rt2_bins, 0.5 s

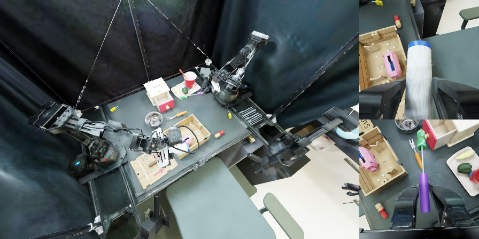R -4 -191 215, 24 55 -80, 90 -43 -2, 17. L -252 140 260, -15 -56 -82, -97 26 1, 39. Camera -434 216 837, 45 -26 -85, -50 -87 0

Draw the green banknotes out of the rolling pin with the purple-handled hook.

0 171 151 117 124 129 122 253 128 128 128 128 128 128 255
